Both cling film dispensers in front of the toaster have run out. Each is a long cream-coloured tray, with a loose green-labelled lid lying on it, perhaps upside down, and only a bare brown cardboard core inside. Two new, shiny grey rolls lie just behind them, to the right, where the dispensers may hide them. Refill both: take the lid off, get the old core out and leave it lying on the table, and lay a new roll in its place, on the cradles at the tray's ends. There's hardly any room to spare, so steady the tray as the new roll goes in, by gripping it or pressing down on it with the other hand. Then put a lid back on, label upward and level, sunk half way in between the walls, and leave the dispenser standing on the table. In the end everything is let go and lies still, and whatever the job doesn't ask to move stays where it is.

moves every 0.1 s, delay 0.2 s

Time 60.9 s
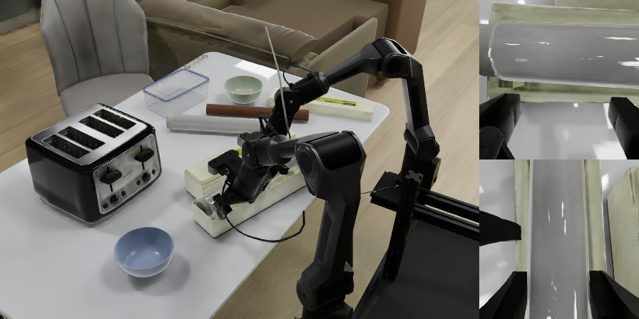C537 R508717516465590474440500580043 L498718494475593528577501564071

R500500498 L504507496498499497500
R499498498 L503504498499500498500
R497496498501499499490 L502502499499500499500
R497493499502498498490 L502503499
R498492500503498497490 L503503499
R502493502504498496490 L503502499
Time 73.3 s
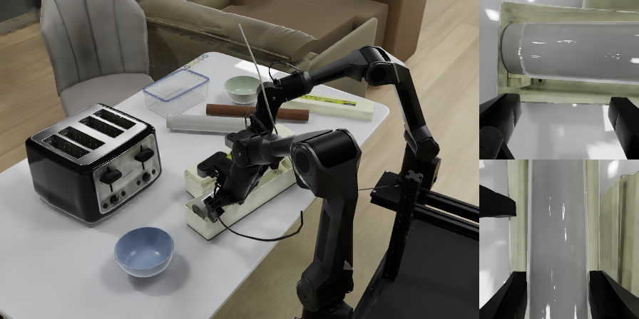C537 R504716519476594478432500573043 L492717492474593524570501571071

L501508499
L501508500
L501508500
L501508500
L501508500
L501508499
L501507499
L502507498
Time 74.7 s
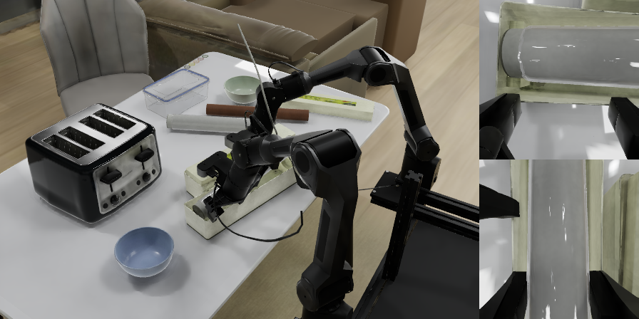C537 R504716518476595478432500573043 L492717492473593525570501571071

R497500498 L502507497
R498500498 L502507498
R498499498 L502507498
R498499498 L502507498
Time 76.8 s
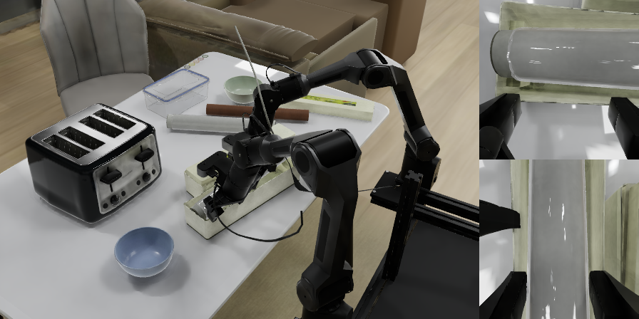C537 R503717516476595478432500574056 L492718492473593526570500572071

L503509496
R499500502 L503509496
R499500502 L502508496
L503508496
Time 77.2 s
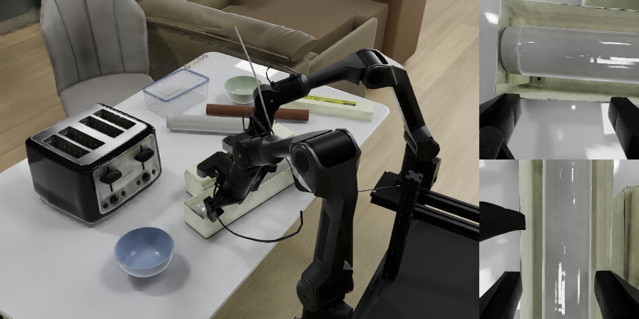C537 R502717516476595478432500574057 L492718493473593526570500572071

L503509496
L503509496
L503509496
L503509496
L503508496
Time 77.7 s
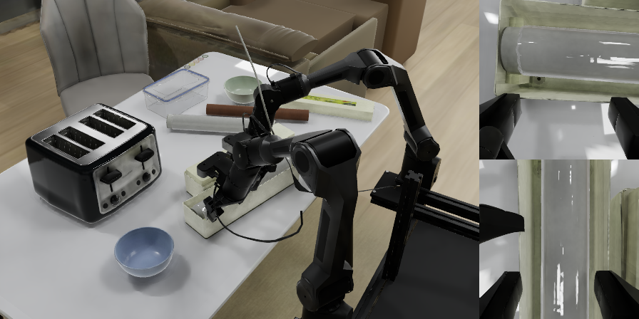C537 R502716516475594478432499574057 L492718493473593526570500572071

L503509496
L503509496
L503508496
R510490509 L503500496
R520481518 L503492496
R516460524497500502500 L503490496
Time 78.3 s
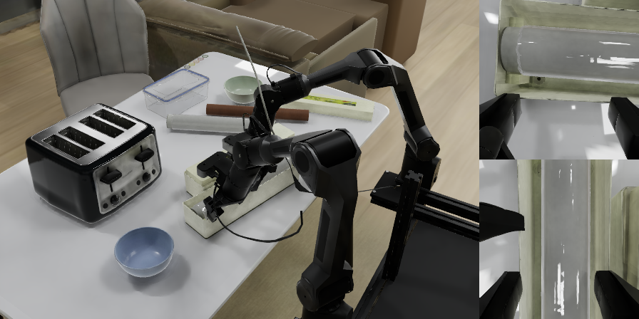C537 R503716516476594478433500574057 L492718493473593526570500572071

R509444525494500505500 L502487497
R499456541489500508531 L501487500
R490473557486500510531 L500488502
R488489562487501511517 L500490501
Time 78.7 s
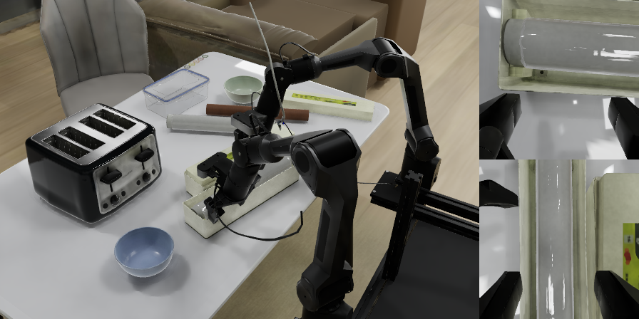C537 R506701526469591474434498575071 L493717491474594523569502572071

R490497557489502511500 L500491501
R494502531493502507500 L500491501
R495504510495501504500 L500491501
R496503498496500501500 L500491501
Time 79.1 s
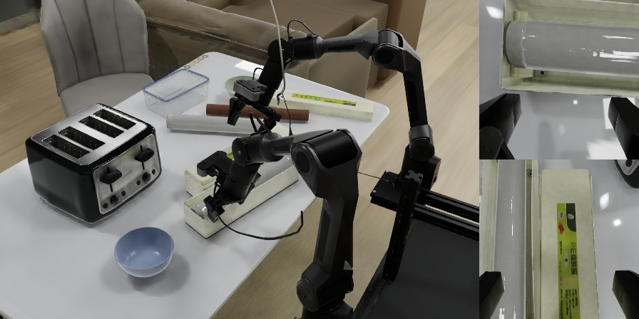C537 R503698548457584467436498577088 L493717491474594523570502572071

R498502494496500500500 L500491501
R498502494496500500500 L500491502
R498502493496500500500 L500493502
R498501493496499500500 L501496501
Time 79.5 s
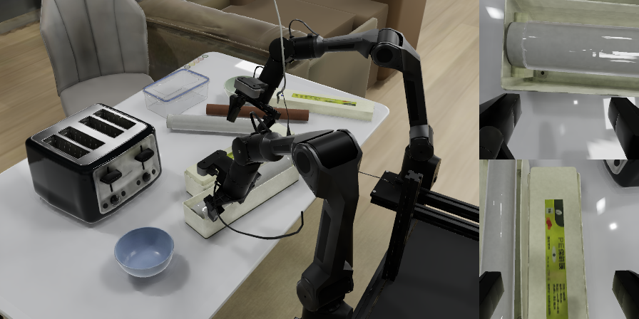C537 R503698549456583467437497577088 L492715491474594523570502571071

R498501493496499500500 L501498500
R498501494496499500500 L501498500
R498501493496500499500
R498501494496500499500
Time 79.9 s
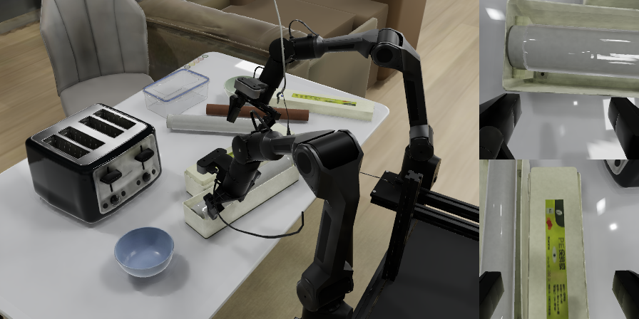C537 R503698548456583467436497577088 L492715491474594524570502571071

R498501494496500499500
R498501494496500499500
R498501493496500499500
R498501494496500499500
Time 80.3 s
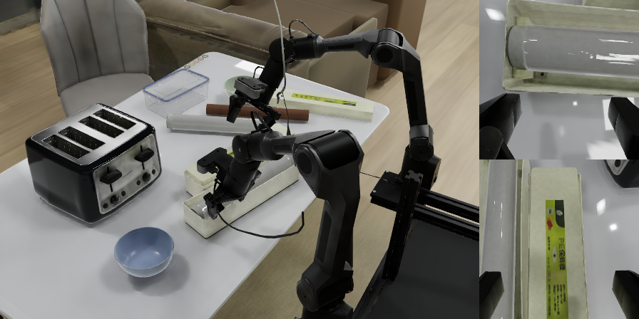C537 R503698548456583467436497577088 L493715491474594524570501571071

R498501494496500499500
R496518495501499494500 L500491500
R493535497505499490500 L500482500
R494544497506499488500 L500475500
R497547496506499488500 L499473500
R497536497504500492500 L496472497501500501500
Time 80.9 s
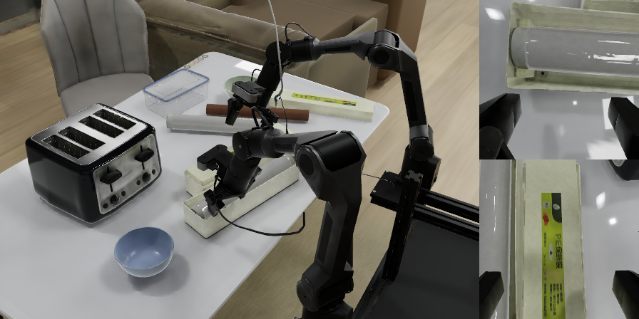C537 R502705549462588471436497577088 L493710491474594524570501571071

R497526497502500495500 L493472495502501502500
R498518497 L487473490503502504500
R499514496 L482475486504503506500
R502511495498500497500 L479477485505504507500
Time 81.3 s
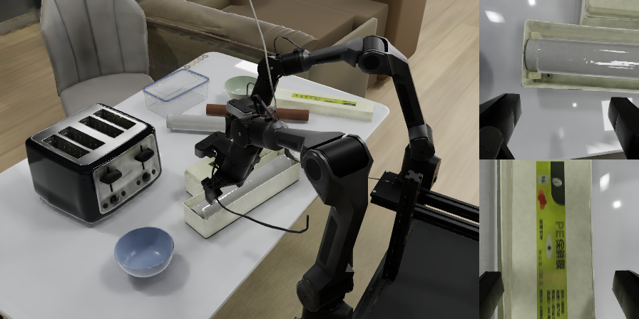C537 R501713549467591476436497576088 L491701490472593526570501571071

R505509494498500497500 L479478485506504508500
R505509494498500497500 L486486491504503505500
R503507495 L492494498503502503500
R501504495 L496500502
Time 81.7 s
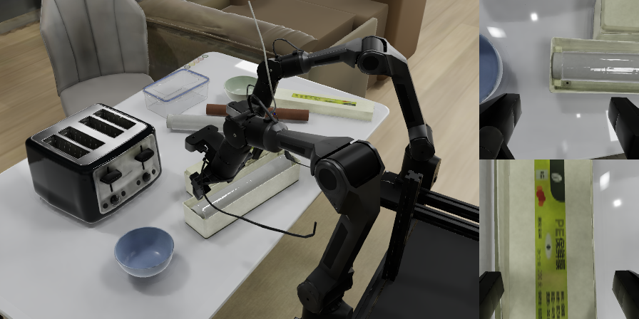C537 R502715549468592475436498577088 L485693484467589531573503568071

R500503495 L497501504
R500503495 L497501504
R500504495 L497500504
R501503495 L497501504
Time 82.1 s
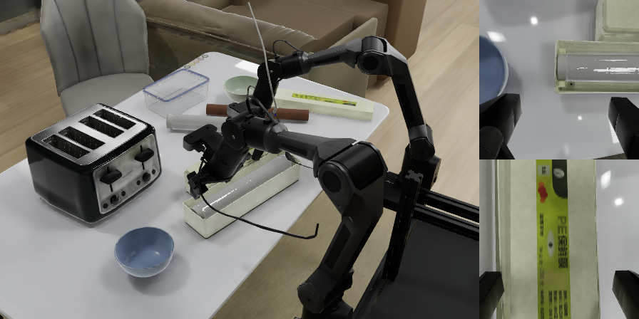C537 R502715549468592475436498577088 L484693484467589532574503568071

R500503495 L497501504
R500503495 L497501504
R501503495 L497501504
R500503495 L497501504
R500504495 L497500503
R500504495 L498500502
R500503495
R500503495
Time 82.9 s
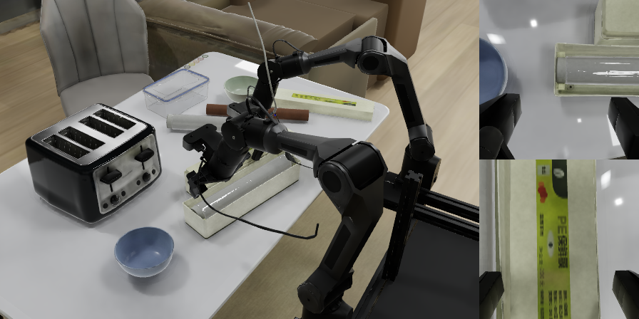C537 R502715549468592475436498577088 L484693484467588533574502568071

R501504495
R501503495
R500503495
R500504495
R501503495
R501503495499499499469
R501504495499499499469
R501503495499499499483
R501504495498500498488
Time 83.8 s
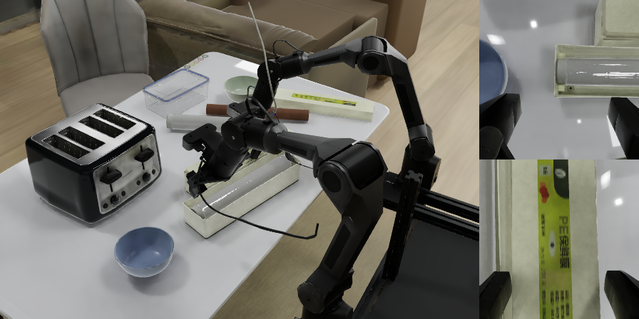C537 R502715549468592476436498577071 L484693484466588533573502568071

R501504495498500498488
R501504495499500499488
R501504496
R501504496
R501504496
R501504495
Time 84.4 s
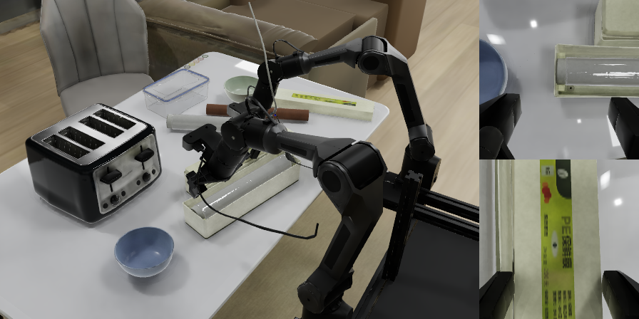C537 R502715549468592476436498577069 L484693484467588533573502568071

R501504495
R501504496
R500504496
R501504496
R501504496
R500504496
R500504496
R501504496
R501503496
R501493496
R501484495
R501474495
R501466496
R501458488495499503490
R501453479493498506490
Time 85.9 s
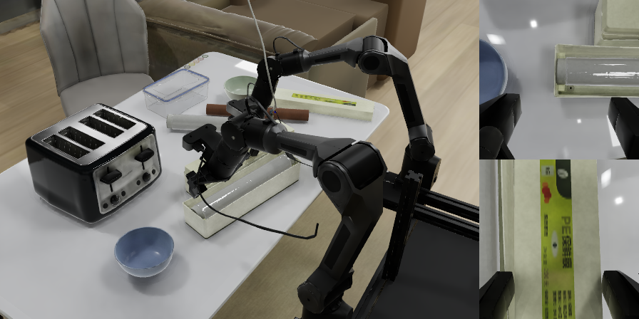C537 R502712549469592476436498577069 L484693484467588533573502568071

R501466457496498504490
R501479437500498500490
R501499439503498496490
R501513454506499494490
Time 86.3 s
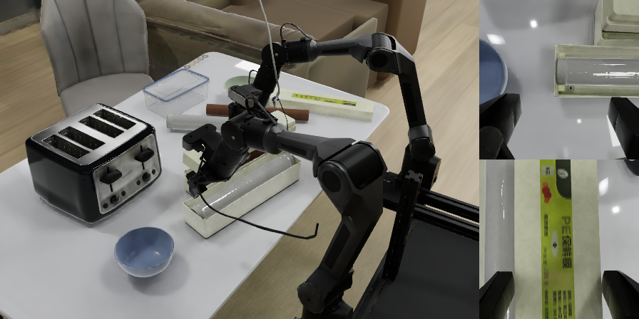C537 R502700539466590474435497576069 L484693484467588533573502568071

R499512477504500495490
R497509494502502497490
R497504500
R498501500
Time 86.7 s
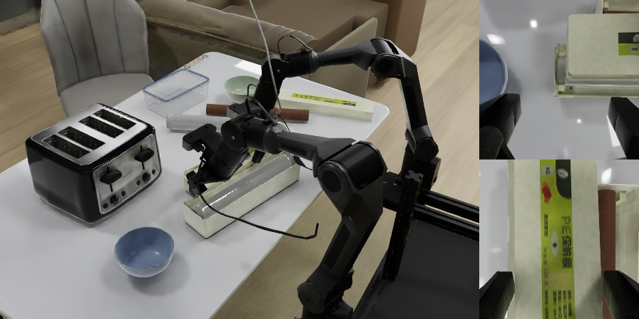C537 R503703527470593478434497575069 L484693484467588533573502568071

R498501500
R498500500
R498500500
R498501500
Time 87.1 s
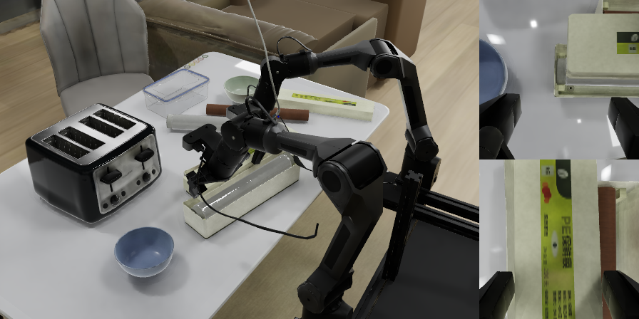C537 R503703527470593478434497575069 L484693484467588533573502568071

R498501500
R498501500
R498501500
R497500500
R498500500
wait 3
R504503495
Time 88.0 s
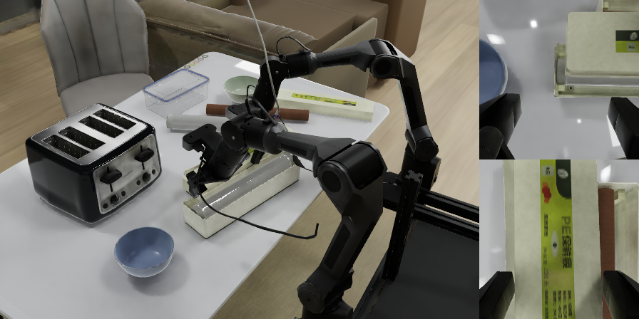C537 R503703527470593478435497576069 L484693484467588533573502568071

R508505491501500498490
R511507489
R511506486501500499490
R507505490
R502504494
R500501497
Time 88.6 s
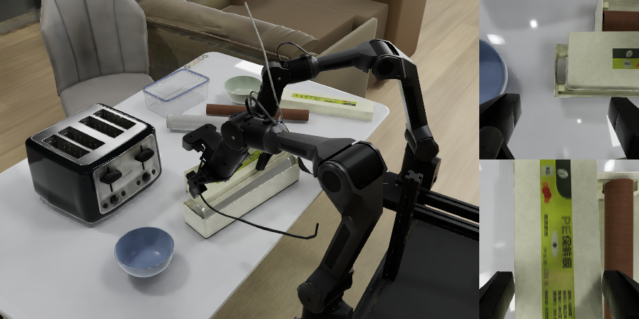C537 R506706523474594479434499575069 L484693484467588533573502568071

hold
R500498499
R500497499
R500497499
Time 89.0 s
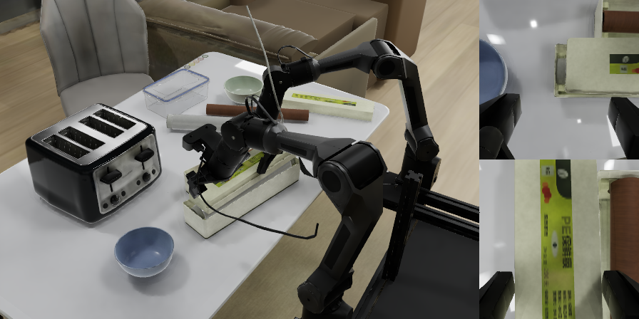C537 R506707523474594479435499576069 L484693484467588533573502568071

R500497499
R500497499
R500496499
R499496499
R499496499
R500496499
R500496499
R499496499
R499499498
R498502497
R497505496
R497508495500500501490
R496509495
R496510494
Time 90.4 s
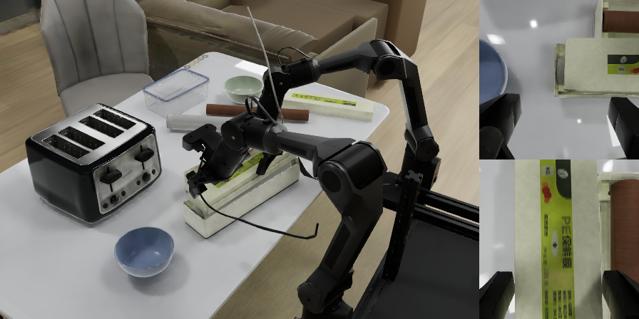C537 R506708522473594479435498576069 L484693484467588533573502568071

R495509494
R494506494
R493503494
R491501494
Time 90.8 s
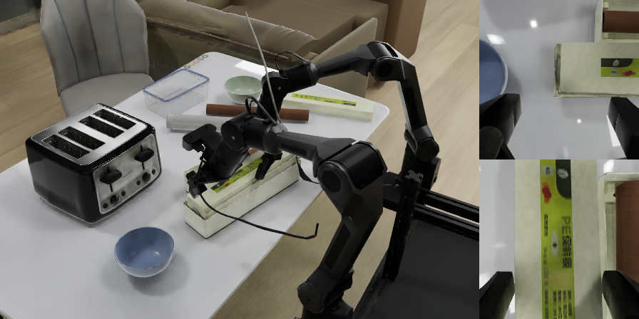C537 R505711521474594479435499576069 L484693484467588533573502568071

R493502495500500502490
R495504497499500503490
R497506499498499504490
R498508499498499504490
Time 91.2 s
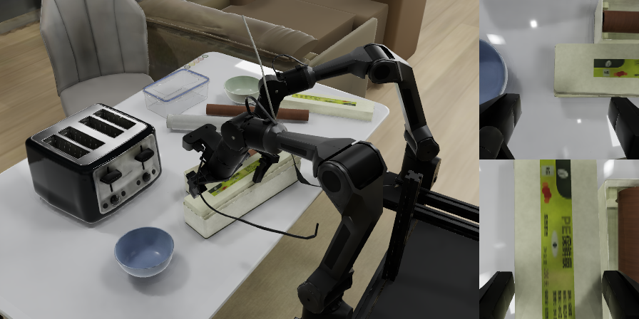C537 R504712519473594479435498576069 L484693484467588533573502568071

R499506499497499504490
R500505499497500504490
R501505501497500503490
R502504501498500503490
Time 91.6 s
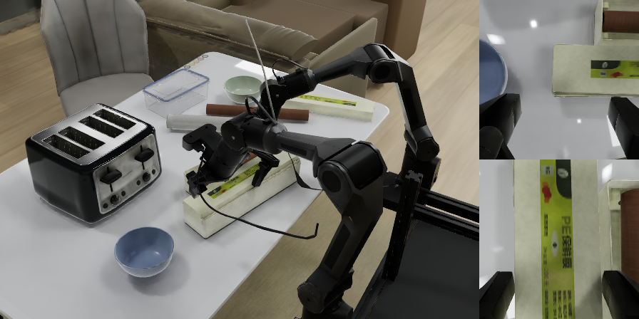C537 R503714519471593478434498575069 L484693484467588533573502568071

R501503501
R501502501
R501502501
R501502501
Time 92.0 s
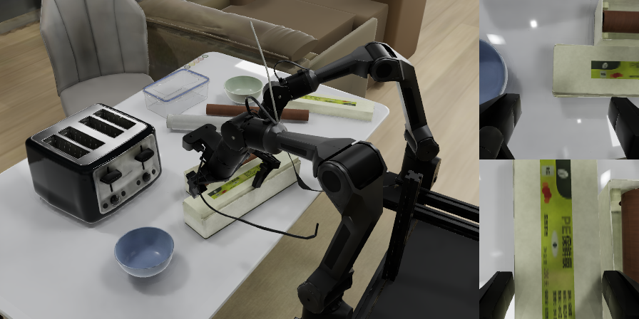C537 R504715519468592476434497575069 L484693484467588533573502568071

R501502501
R501502501
R501502501
R501502501
R501502501
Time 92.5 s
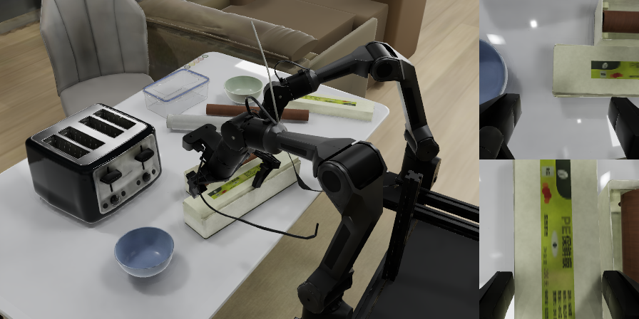C537 R504715519468591475434497575069 L484693484467588533573502568071

R501502500
R501502501
R501502501
R501502501
R504502500
R508502499500502499490
R511501499
R512502498500502498490
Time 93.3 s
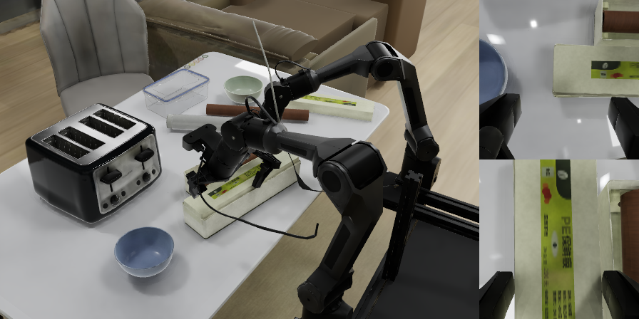C537 R504715519467591475435496576069 L484693484467588533573502568071

R514502497500502498490
R515502496500502498490
R515501496500502498490
R514501495500502498490
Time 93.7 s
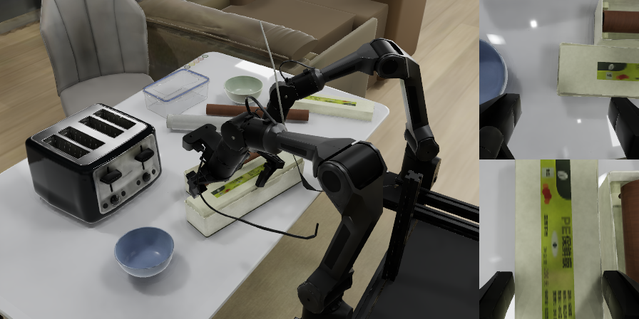C537 R507715520465591476437497578069 L484693484467588533573502568071

R514501494
R514501494501501498490
R511501495
R507500495
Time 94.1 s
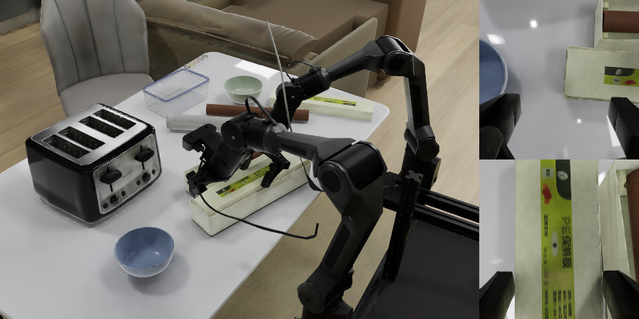C537 R510715519465591477439497579069 L484693484467588533573502568071

R505501496
R504501496
R504501496
R504501496
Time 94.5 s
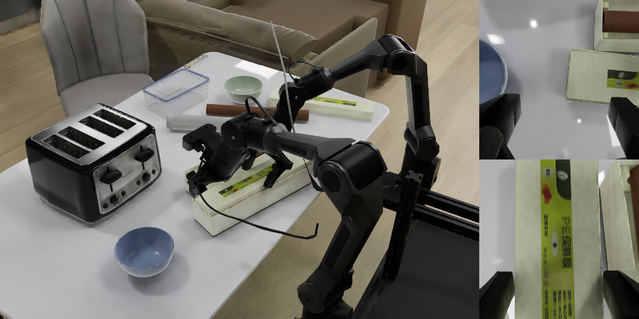C537 R511715519465591477440497580069 L484693484467588533573502568071

R504501496
R504500496
R504501496
R504501497
R503501497
R503501497
R503501497
